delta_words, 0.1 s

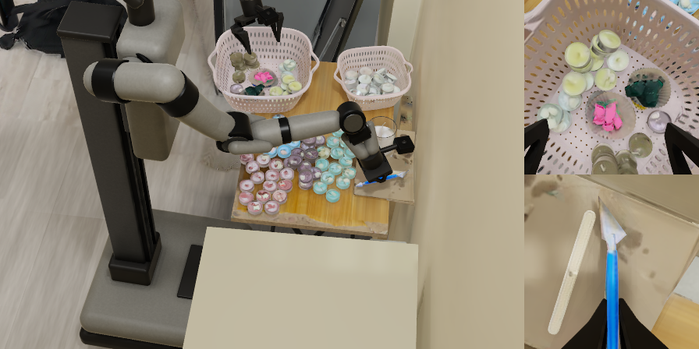R 309 1747 1381, 36 93 11, 28 0 -96, 8. L 3 1625 1755, 27 86 -42, -85 1 -52, 89. Base. Camera 1782, 0 78 62, 100 0 0

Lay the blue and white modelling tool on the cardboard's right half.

R left 1 down 7 away 3 tipaway 0 close 5 L right 0 tipaway 0 open 1 B500500500
